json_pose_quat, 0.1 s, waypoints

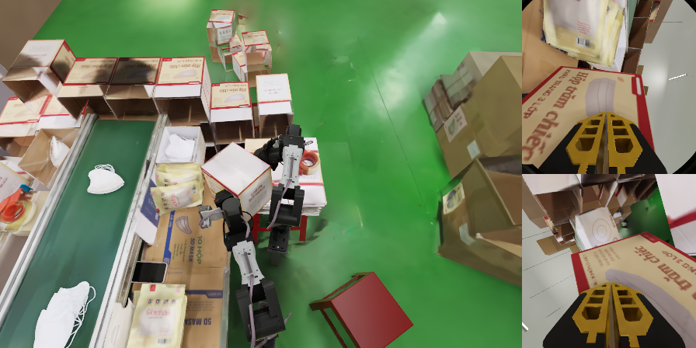R 147 -390 224, 85 -8 -52, -47 34 -82, 0. L 239 -217 214, 55 -77 -33, 26 -22 94, 0. Camera 10 219 1135, 9 -51 -86, -98 -18 0
{"right": {"position": [0.147, -0.390, 0.224], "rotation": [0.381, -0.486, 0.724, -0.309], "gripper": 0.000}, "left": {"position": [0.239, -0.217, 0.214], "rotation": [0.560, 0.765, 0.280, 0.153], "gripper": 0.000}}

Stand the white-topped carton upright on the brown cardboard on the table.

{"right": {"position": [0.181, -0.334, 0.232], "rotation": [0.440, -0.538, 0.666, -0.270]}, "left": {"position": [0.224, -0.184, 0.224], "rotation": [0.574, 0.744, 0.302, 0.159]}}
